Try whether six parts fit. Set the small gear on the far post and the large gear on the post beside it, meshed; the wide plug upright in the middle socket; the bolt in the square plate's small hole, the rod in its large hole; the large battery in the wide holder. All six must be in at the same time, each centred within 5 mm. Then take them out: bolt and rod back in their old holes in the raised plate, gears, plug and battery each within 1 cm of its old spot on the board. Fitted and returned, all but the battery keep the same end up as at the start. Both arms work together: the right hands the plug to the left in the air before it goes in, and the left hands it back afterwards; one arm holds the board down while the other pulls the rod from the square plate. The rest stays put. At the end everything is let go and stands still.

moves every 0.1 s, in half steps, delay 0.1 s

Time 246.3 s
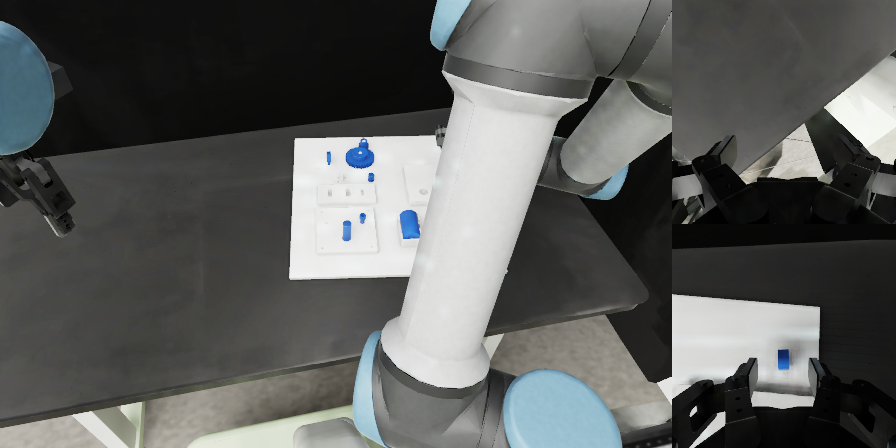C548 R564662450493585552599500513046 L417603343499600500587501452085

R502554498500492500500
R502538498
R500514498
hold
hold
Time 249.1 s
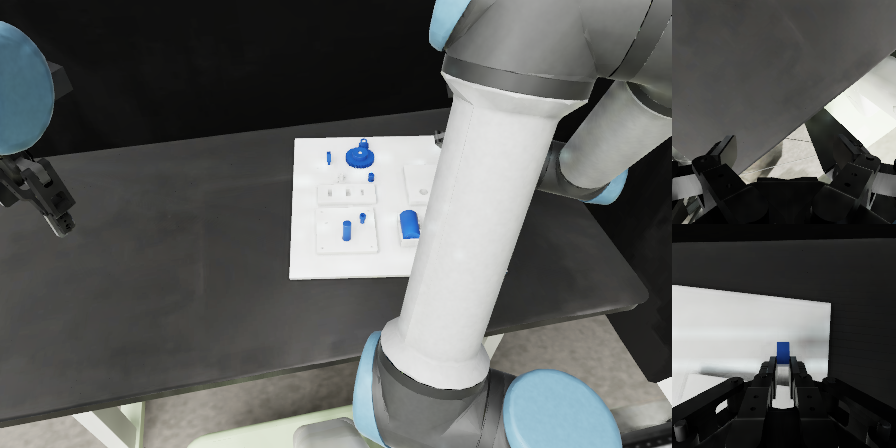C548 R561662447491585552599500517011 L417603343499600500587501452085

R394464429498448500490
R365456402498432500490
R371460399502434500490
R408472423502452500490
R456490460502478502490
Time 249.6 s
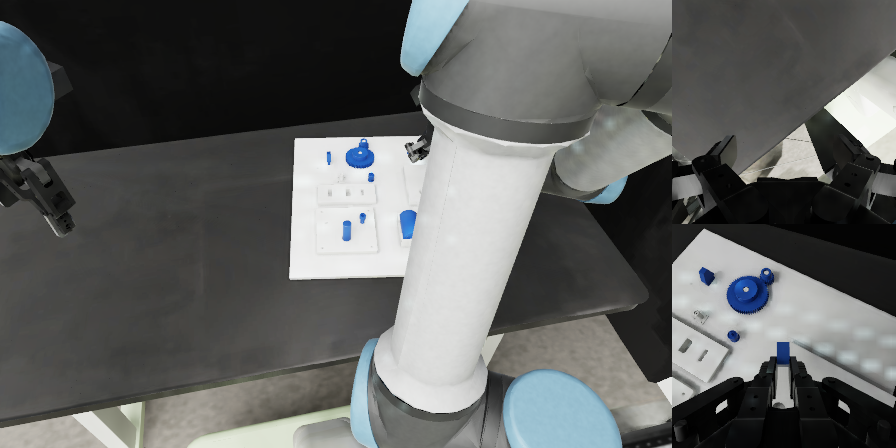C548 R536653429469585543581499558011 L417603343499600500587501452085

R488500488500494502490
R499504496
R500504498
R500504498
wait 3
L503498507
L514490523498494498500
L532482548497488495500
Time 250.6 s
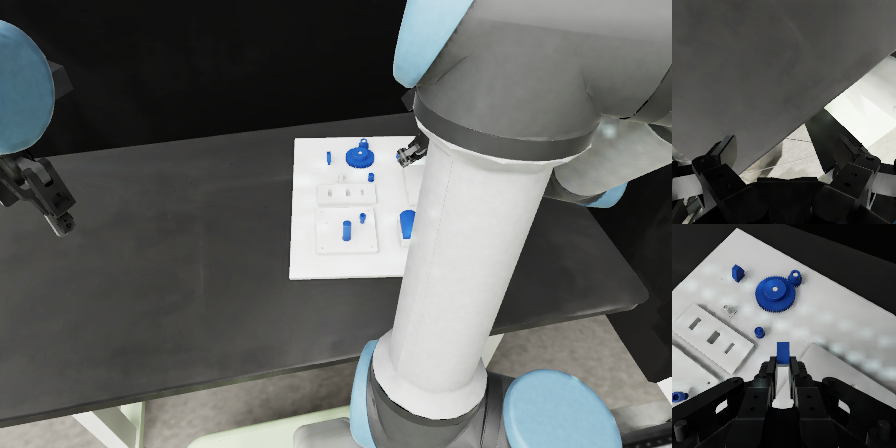C548 R535653428468585543580500560011 L418602346500600499588500453085

L552472576495480493500
L570470599493474493500
L587470620491468492500
L606476638487464492500
L622486653486460489500
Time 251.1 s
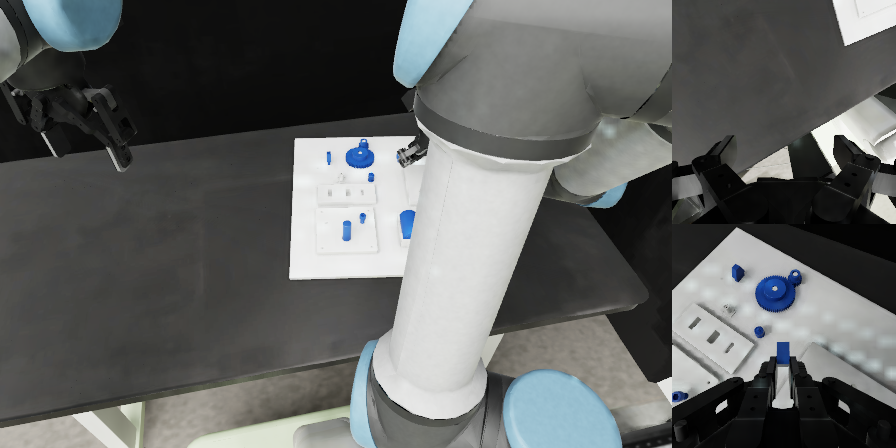C548 R535653428468585543580500559011 L434596367506600494596493472085

L641502662483458491500
L654520666481454493500
L667538664479454494500
L674556657479452494500
L680576646476454496500
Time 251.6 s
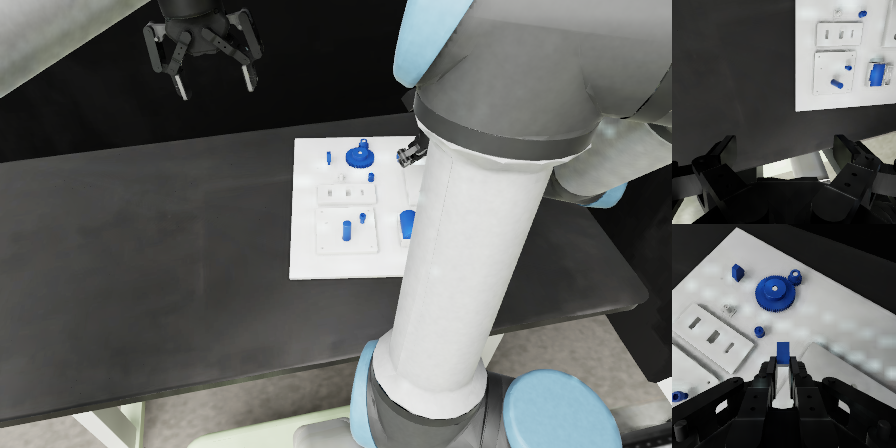C548 R535653428468585543580500559011 L472602408517597483598485513085

L680594632476454500500
L677606617473456502500
L668614598475458502500
L657618577475462502500
L640616558479468505500
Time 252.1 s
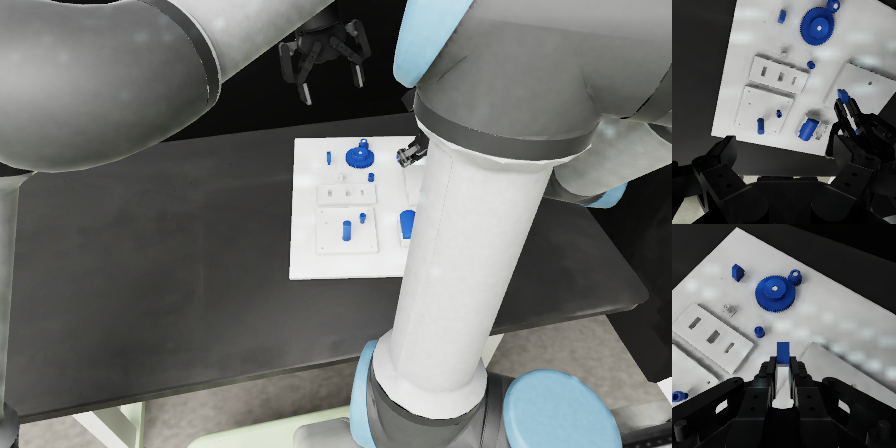C548 R535653428468585543580500559011 L510626432524593471588492547085

L621606543481472505500
L597590529483478505500
L572572516487482504500
L545546510491490503500
L520524503
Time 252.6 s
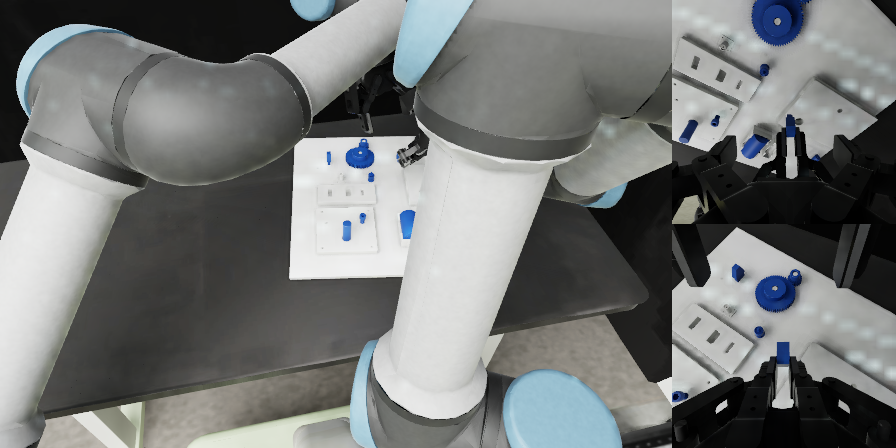C548 R535653428468585543580500559011 L527642437526590466580500560085

L508508499
L502504498
L502504498
hold
L502504498
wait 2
L505520493
L513554482
L516568476
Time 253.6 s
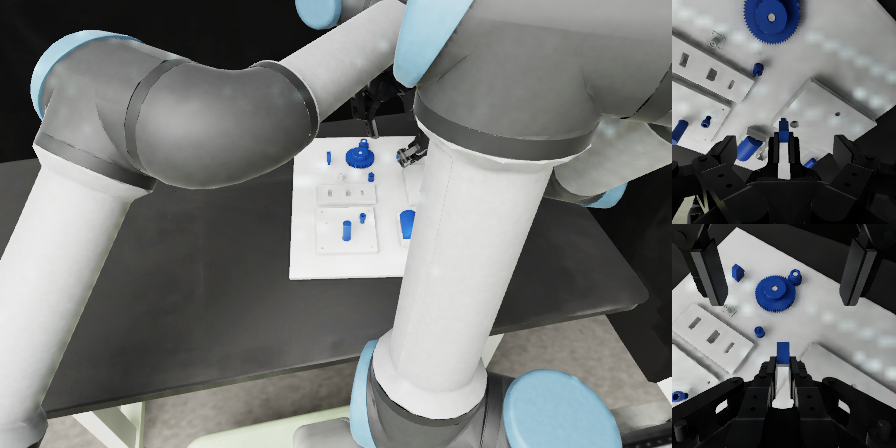C548 R535653428468585543580500559011 L529647436526590465580501560085

L511540484
L503506494
L500490500
L500488500
L500488500
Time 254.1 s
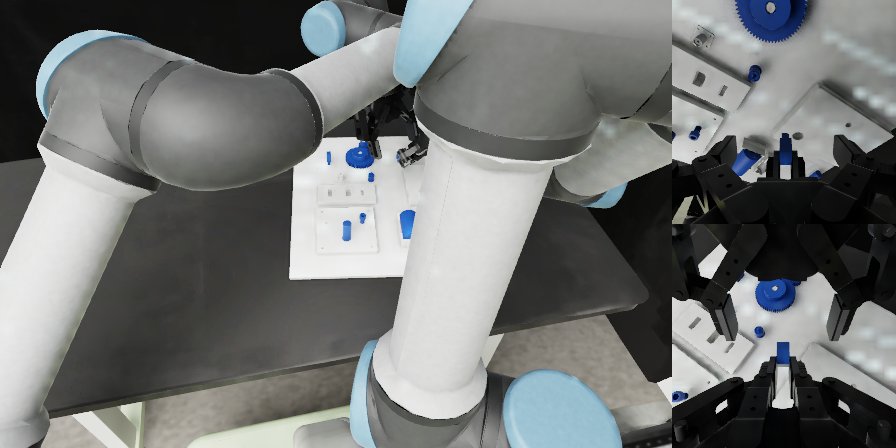C548 R535653428468585543580500559011 L530653434526590464580501560085

L500492500
L500496500
hold
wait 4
L500500500500500500460
L500500500500500500460
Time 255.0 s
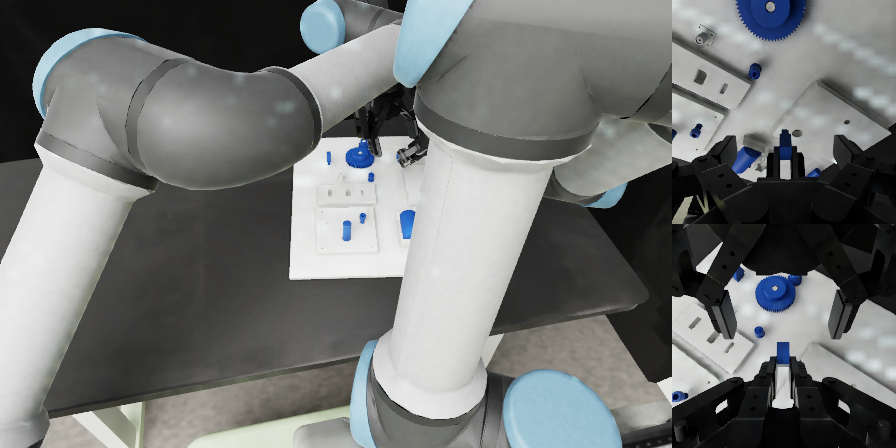C548 R535653428468585543580500559011 L530652434526590465580500560076

L500500500500500500460
L500500500500500500460
L500500500500500500460
L500500500500500500460
L500500500500500500472
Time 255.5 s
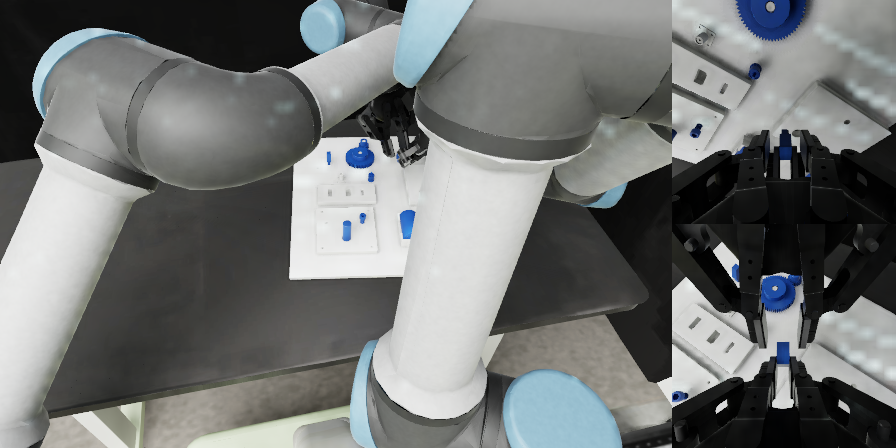C548 R535653428468585543580500559011 L530652434526590465580500560014

L500500500500500500486
L500500500500500500490
L500500500500500500490
L500500500500500500490
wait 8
R500498500500500500519
R500498500500500500519
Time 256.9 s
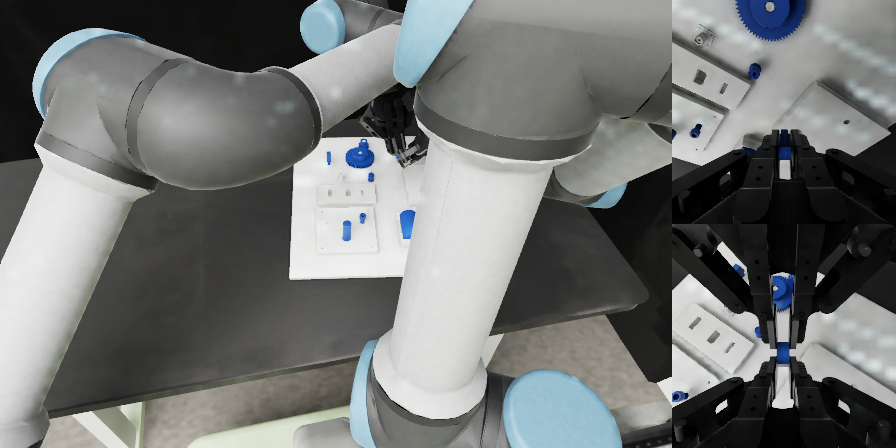C548 R535654428468585543580500559011 L530652434526590465580500560010

R500498500500500500519
R500498500500500500508
R508478491
R515460482
R520446475
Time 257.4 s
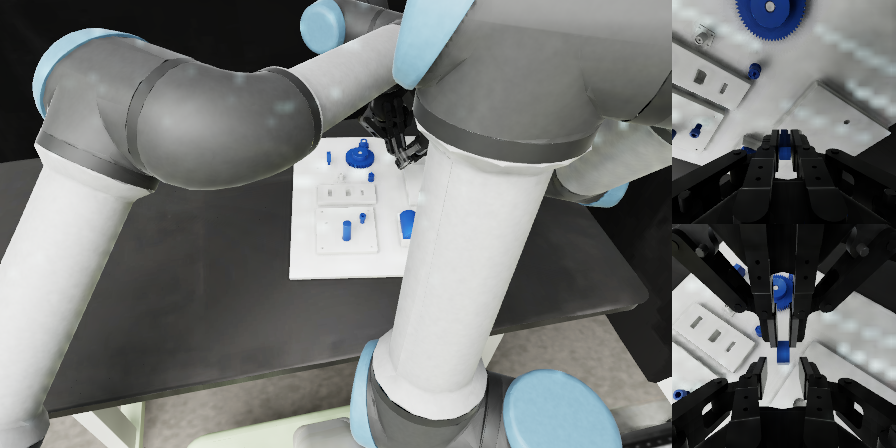C548 R537649426468585542580500559030 L530652434526590465580500560010

R519448473
R511466482
R503484492
hold
hold
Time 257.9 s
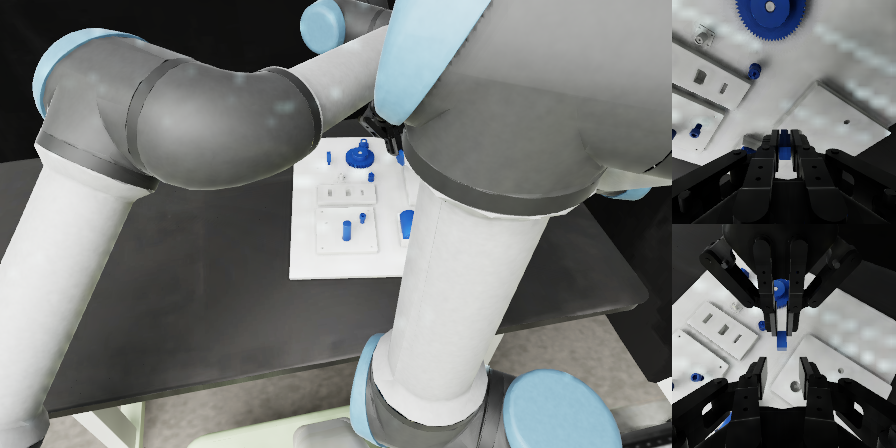C548 R539644423468585543580500559030 L530652434526590465580500560010

L494504499500504500490
L480512497502514500490
L461524491504528503490
L443536488504540503490
L429542486502550502490
L421542485500554500490
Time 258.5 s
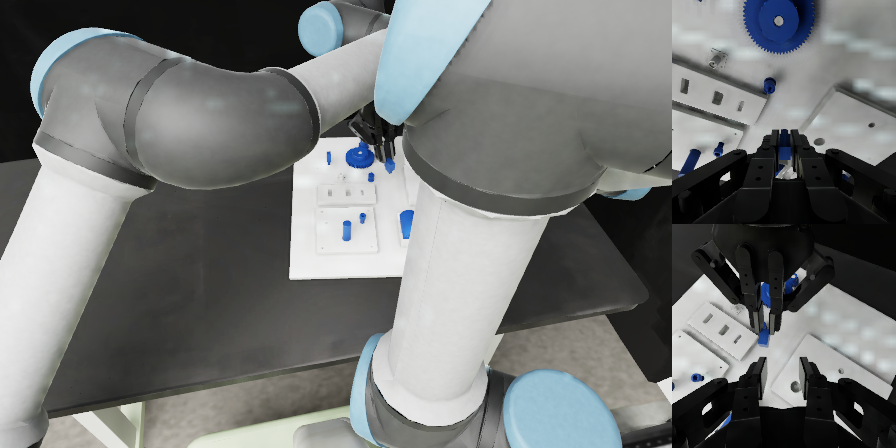C548 R539644423468585543580500559030 L522657432516591462592500540010

L420542482498556500490
L428540482496550499490
L442530486494540499490
L461522491496526499490
L478514496498512502490
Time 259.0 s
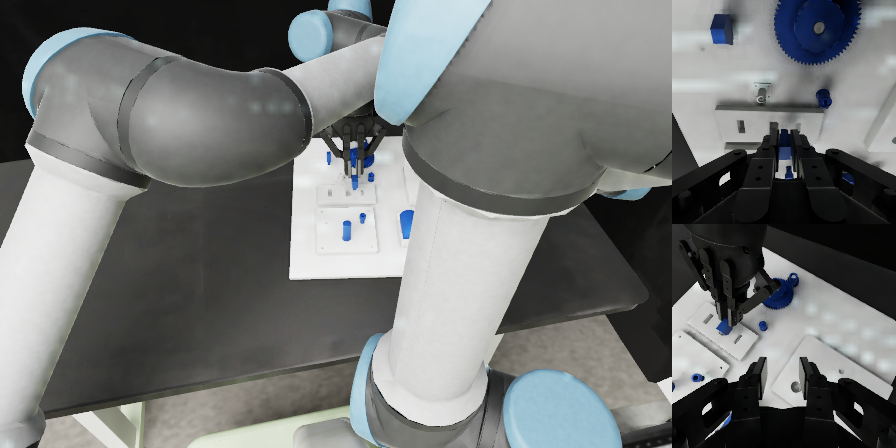C548 R539644423468585543580500559030 L508663428502590457600500505010

L490510498
L496506501
L498506500
L500506500
L498506500
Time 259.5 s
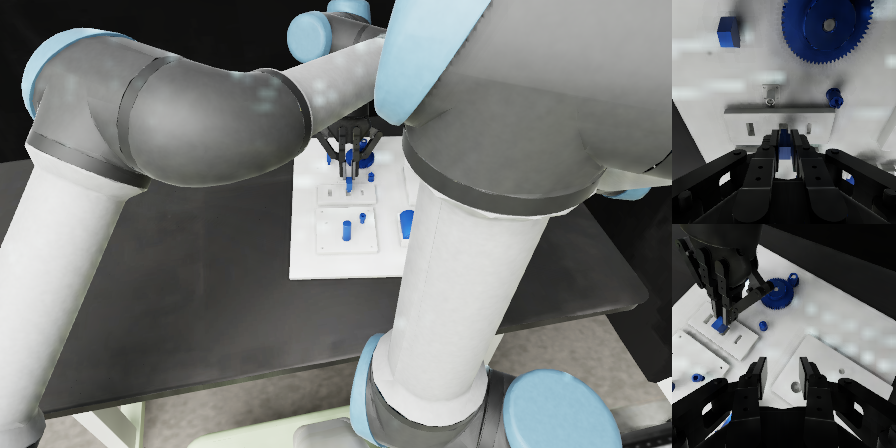C548 R539644423468585543580500559030 L507664428501590456600501503010

L500504502
L500504500
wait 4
L500504500
L498506500
L498506498
L498504498
L500504500
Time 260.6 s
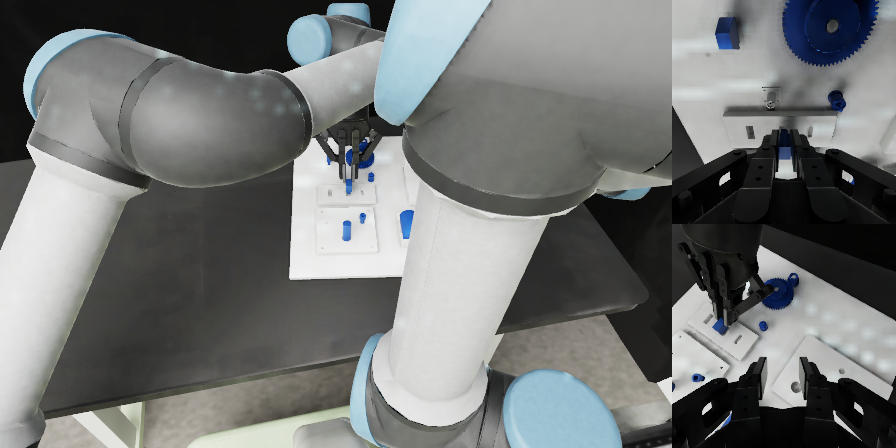C548 R539644423468585543580500559030 L507666428501590456600501503010

L500504500
L500504500
L500504500
L500504500
L500506500
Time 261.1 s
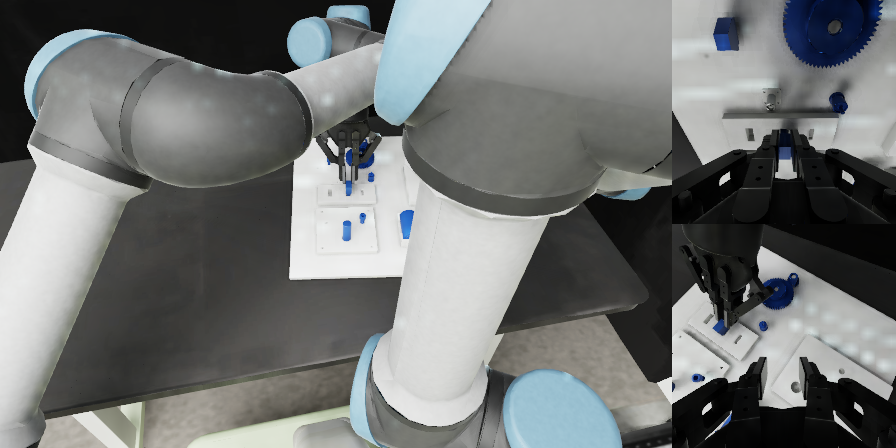C548 R539644423468585543580500559030 L507667428501590456600501503010

L500506500
L500506500
L500506500
L500504500
hold
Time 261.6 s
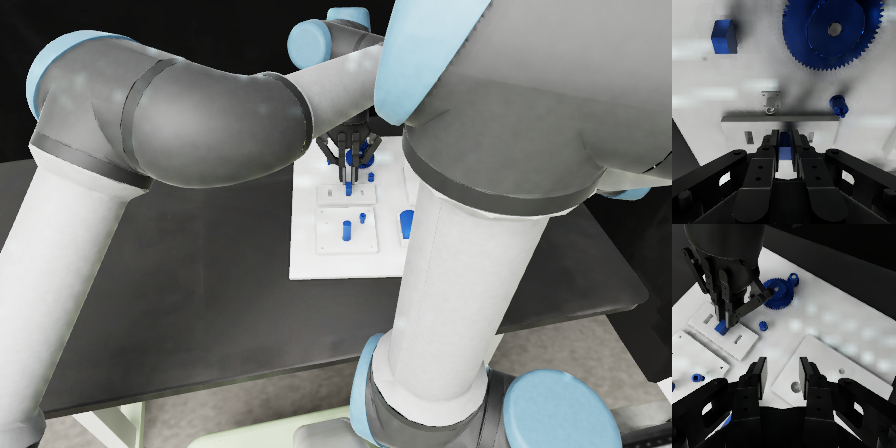C548 R539644423468585543580500559030 L507667428501590456600501503010

L500502500
L500504500
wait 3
L500502498
L500504498
L500504500
L500502500
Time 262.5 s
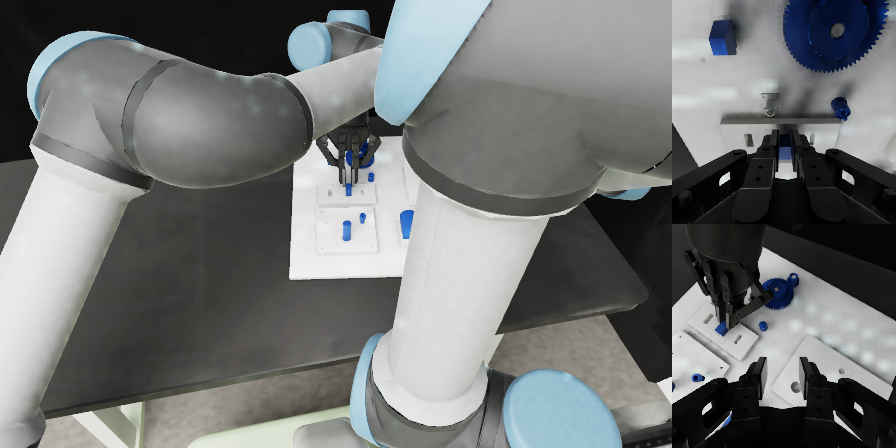C548 R539644423468585543580500559030 L507668428501590456600501503010

hold
hold
L500500500
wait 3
L500500500500500500517
L500500500500500500517
